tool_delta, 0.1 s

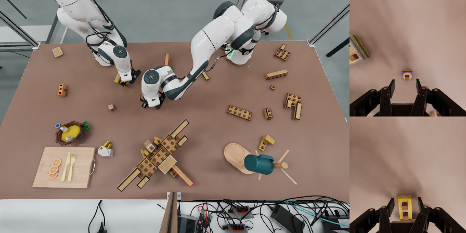R -378 921 617, -22 97 12, -46 0 -89, 60. L -196 870 419, -24 96 11, -41 0 -91, 52. Camera 939, -2 94 34, 100 2 0

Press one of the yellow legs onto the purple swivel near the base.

R498498501500500500499 L500500500500500500501
